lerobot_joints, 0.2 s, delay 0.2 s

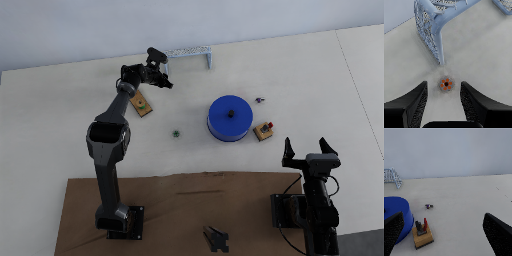R joints -5 1 1 1 17 1, 187 -312 212, 96 -7 -27, -8 -100 -1, 100. L joints -4 129 -99 -18 37 36, 538 145 61, 43 -27 -86, -57 -82 -3, 43. Camera -11 44 991, 33 -1 -95, -7 -100 -1
{"right_j1.pos": -5.3, "right_j2.pos": 0.7, "right_j3.pos": 0.8, "right_j4.pos": 1.0, "right_j5.pos": 17.1, "right_j6.pos": 0.7, "right_grip.pos": 100, "left_j1.pos": -3.6, "left_j2.pos": 129.3, "left_j3.pos": -99.5, "left_j4.pos": -17.8, "left_j5.pos": 37.1, "left_j6.pos": 35.9, "left_grip.pos": 43}

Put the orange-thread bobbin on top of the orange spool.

{"right_j1.pos": -5.3, "right_j2.pos": 0.7, "right_j3.pos": 0.8, "right_j4.pos": 1.0, "right_j5.pos": 17.1, "right_j6.pos": 0.7, "right_grip.pos": 100, "left_j1.pos": -3.7, "left_j2.pos": 130.4, "left_j3.pos": -98.4, "left_j4.pos": -20.7, "left_j5.pos": 33.8, "left_j6.pos": 35.9, "left_grip.pos": 43}
